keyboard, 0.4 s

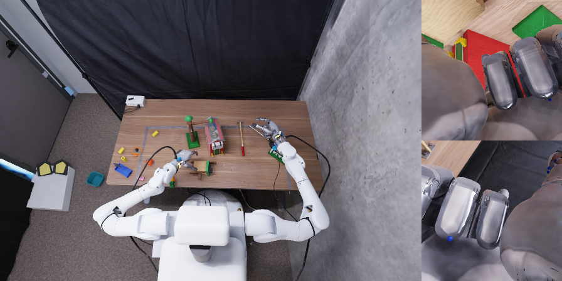R 253 1152 703, -91 23 34, -41 -52 -75, 60, tips -64 -128 236, -63 -202 236, -28 -145 135, -6 -146 132, 13 -153 122. L -128 1330 523, 25 97 -3, -1 3 100, 86, tips -82 119 218, -85 221 218, -37 152 123, -16 154 121, 3 162 113. Camera 1455, -2 89 46, 100 2 0

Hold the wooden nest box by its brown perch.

R> x1 L> d8 f10 s9 i1 e2 j4 z9 thumb -1 -4 -1 index -2 5 -1
